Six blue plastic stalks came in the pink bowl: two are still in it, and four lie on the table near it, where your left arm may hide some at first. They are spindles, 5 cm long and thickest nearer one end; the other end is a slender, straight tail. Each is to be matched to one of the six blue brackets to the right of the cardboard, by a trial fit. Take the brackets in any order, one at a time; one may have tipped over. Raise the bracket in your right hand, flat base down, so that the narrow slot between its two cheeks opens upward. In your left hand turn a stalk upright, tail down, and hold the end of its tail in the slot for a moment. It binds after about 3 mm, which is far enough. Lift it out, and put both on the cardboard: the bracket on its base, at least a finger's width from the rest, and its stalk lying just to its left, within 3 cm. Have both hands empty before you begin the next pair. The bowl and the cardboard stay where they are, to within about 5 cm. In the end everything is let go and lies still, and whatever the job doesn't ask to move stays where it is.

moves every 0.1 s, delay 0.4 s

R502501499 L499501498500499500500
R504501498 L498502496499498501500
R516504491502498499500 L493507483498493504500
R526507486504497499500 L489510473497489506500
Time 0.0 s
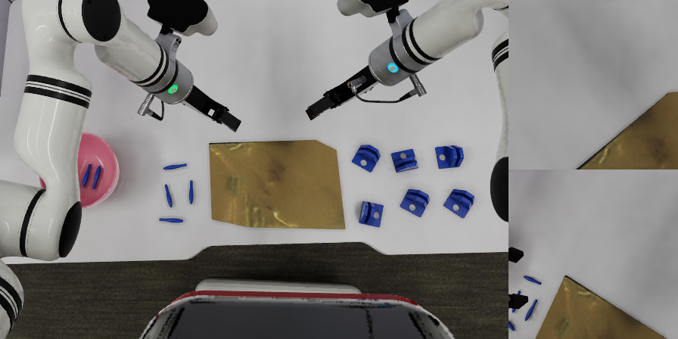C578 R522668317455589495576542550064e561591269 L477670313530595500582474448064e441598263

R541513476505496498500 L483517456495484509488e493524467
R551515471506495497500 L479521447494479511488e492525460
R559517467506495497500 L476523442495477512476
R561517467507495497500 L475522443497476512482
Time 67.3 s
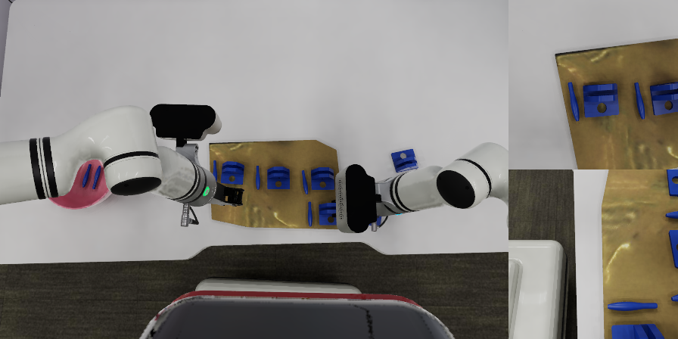C578 R530706279464593500500500600019e591602246 L477685280519598500598481490017e415581267

R499499500500500500507 L424501507500501506500
L425501508500501506500
L428500510500501505500
L429499508500500505500
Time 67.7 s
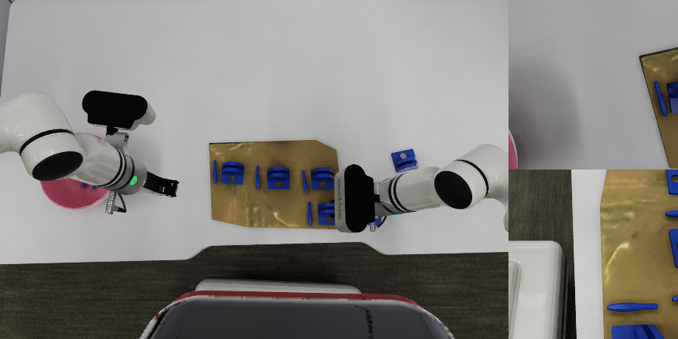C578 R530707279464593500501500600024e591602246 L448685284512599500598488483017e401574261

L443499506500500504500
L454500504500500504500e494503489
L474500502e497505492
L486502497
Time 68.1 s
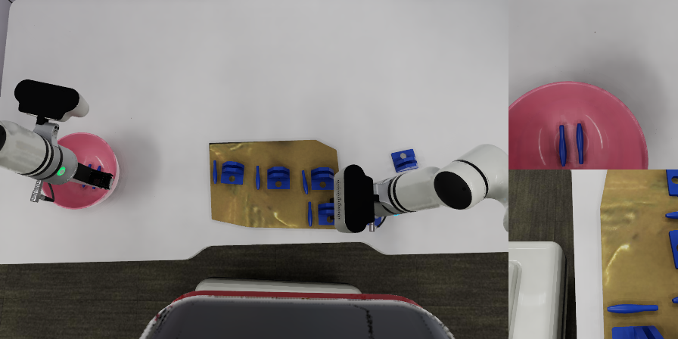C578 R530707279464593500501500600028e591602245 L419686288505600500597496478017e393569254

L497502497
hold
hold
hold
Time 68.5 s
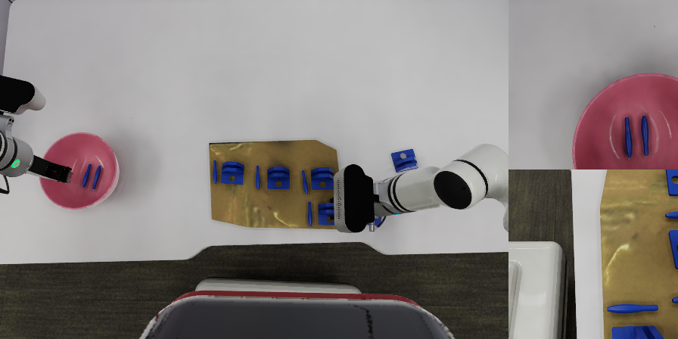C578 R530707279464593500501500600028e591602246 L403685291500600500597500477017e391569251

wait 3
R501498500
R501495500
R504485500
R507476500500501500500
R510474499498509498500
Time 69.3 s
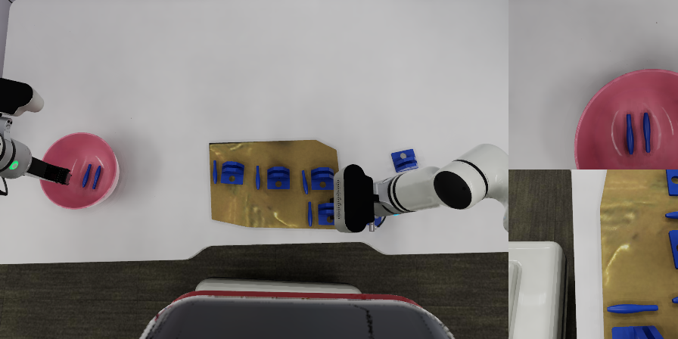C578 R529707279464593500501500600028e591602246 L403686290500600500597500478017e390569251

R511476496496517495500
R511485492495528494500
R512493490494537493500
R512499485493543493505
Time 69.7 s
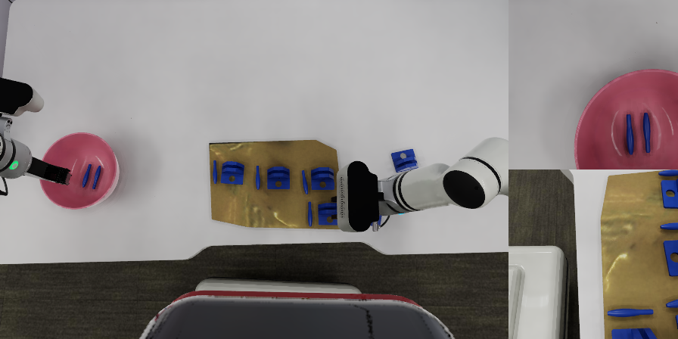C578 R530700278464593501504501600028e595600245 L403686290500600500597500478017e390569250

R508500484494546494505
R508501483496547495508e475528455
R507501483498548496505e469526452
R505501481499548498506
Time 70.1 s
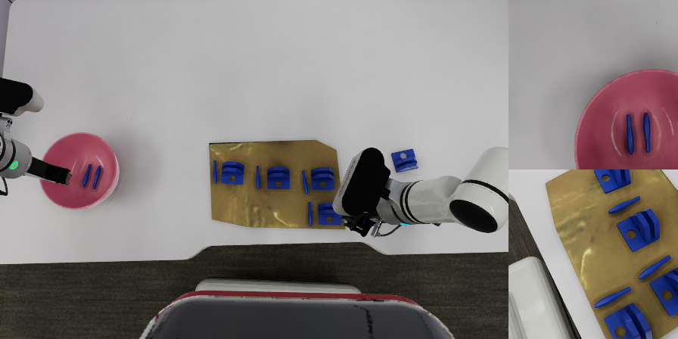C578 R535694276475596507550507587028e597601238 L403686290500600500597500478017e390569250

R505501483501547499500
R505501485502539500500
R503501487502530500500
R501500492501518500500e497500493
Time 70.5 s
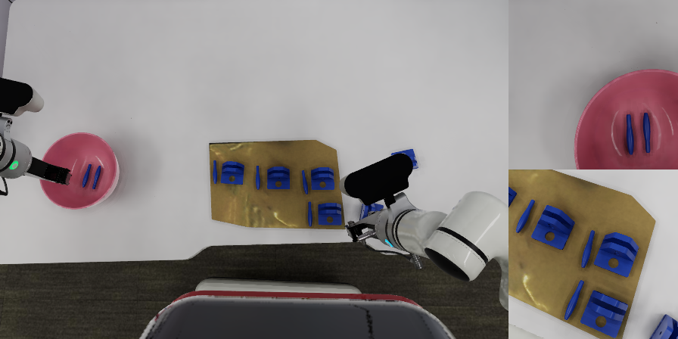C578 R540694271490598516594504533036e588610223 L403686290500600500597500478017e390569250

R499500496501509501500e507499505
R503500502
R503500501
hold
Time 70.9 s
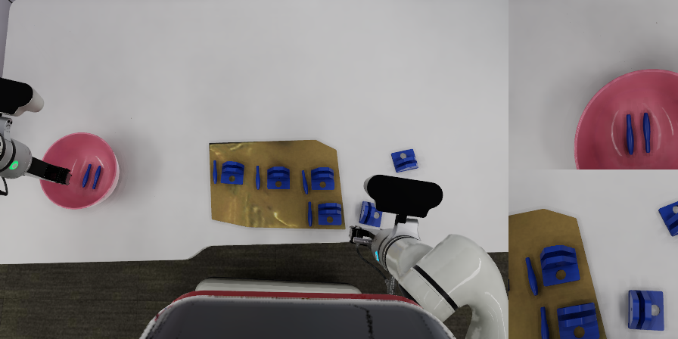C578 R542694266501598521598503483039e578614210 L403686290500600500597500478017e390569250

hold
hold
hold
R501502502 L500502502
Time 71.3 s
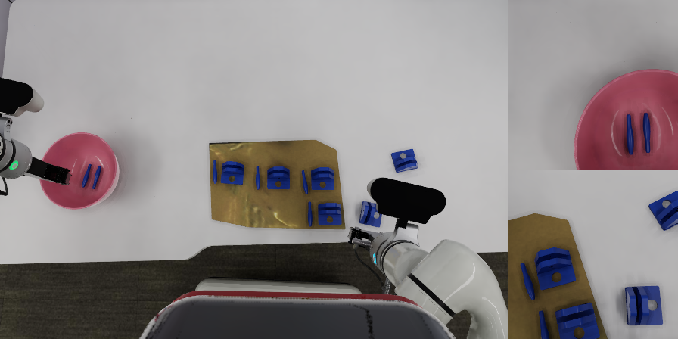C578 R543694266502598522598503478039e579613211 L403686290500600500597500478017e391570251

R501503504501500499500 L500504503
R503508511504500497500 L502514508
R502512516507500496500e503500512 L504523512500499500500
R502520517506500497500e504500516 L506534510
R505525518504499497500 L507541506500499499500
R504524513 L507538501
R499520509 L507532500
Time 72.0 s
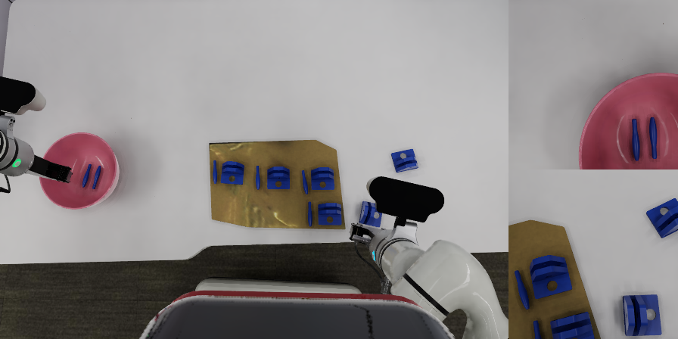C578 R544696268504597525597502477039e579614211 L402689292500600500598500478017e393573252

R498512506e504499514 L505519500
R498506503e507498514 L504510500
R500501504501499500474 L504505500500500500494
R501500501501500500474 L504505500500500500495
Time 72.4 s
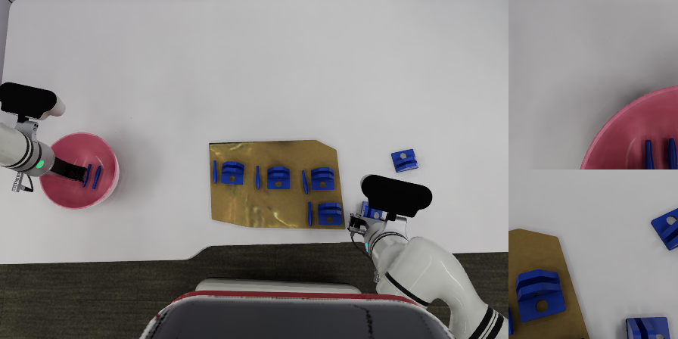C578 R545706274508595530597499478039e579614216 L403704294500600500598500479017e401584255

L500500500
R500500500500500500511 L500500500
R500500501500500500511 L500499500
R500500501500500500509 L500499499
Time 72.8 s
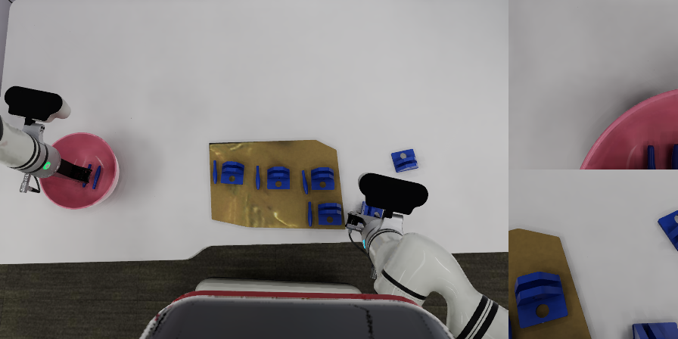C578 R545708275507595530597500478025e580614220 L403707294501600499598499480010e405587256

hold
hold
hold
hold
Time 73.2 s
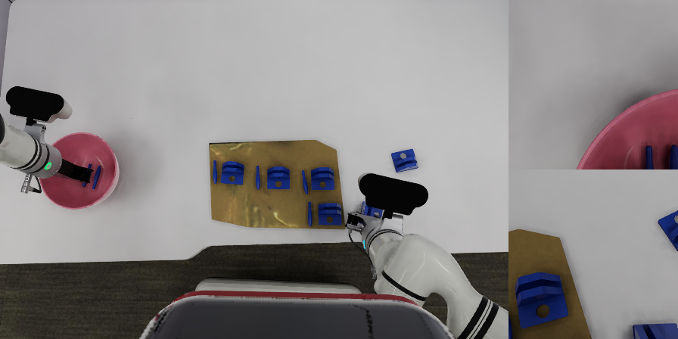C578 R545708275507595530597500478028e580614220 L404707294501600500598499480009e405587256

L499499499
L499498499
L499497500
L499497500
L499498501
